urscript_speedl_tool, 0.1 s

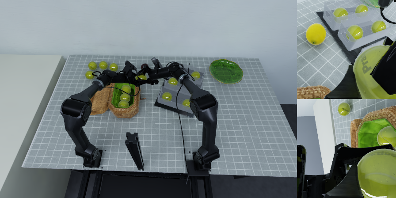R -49 726 590, -84 51 18, 50 86 -12, 61. L -47 735 586, 78 52 35, 54 -28 -79, 60. Camera 934, -1 86 52, 100 1 0

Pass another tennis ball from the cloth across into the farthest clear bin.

speedl(in_tool([0.002, -0.002, -0.008, 0.00, 0.00, 0.00]), a=5) # right
rq_move(178) # right
speedl(in_tool([-0.004, -0.012, -0.001, 0.02, 0.00, -0.02]), a=5) # left
rq_move(21) # left
